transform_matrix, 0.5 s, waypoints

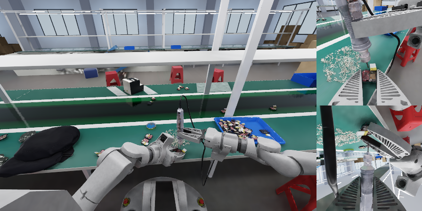R 240 -86 143, 45 89 -10, -87 46 16, 34. L 215 -82 25, 53 -63 -57, -77 -64 0, 40. Base. Camera -240 23 583, 86 1 -51, 0 -100 -1
right matrix: -0.188 -0.875 0.447 0.240 -0.017 0.457 0.889 -0.086 -0.982 0.160 -0.100 0.143; gripper: 0.034
left matrix: 0.371 -0.765 0.526 0.215 -0.439 -0.644 -0.627 -0.082 0.818 0.001 -0.575 0.025; gripper: 0.040
base: 0.000 0.000 0.000

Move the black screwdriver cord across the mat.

right matrix: -0.506 -0.530 0.680 0.272 0.158 0.718 0.678 -0.110 -0.848 0.450 -0.280 0.135; gripper: 0.018
left matrix: 0.381 -0.747 0.545 0.218 -0.426 -0.664 -0.614 -0.015 0.821 0.002 -0.572 0.061; gripper: 0.029
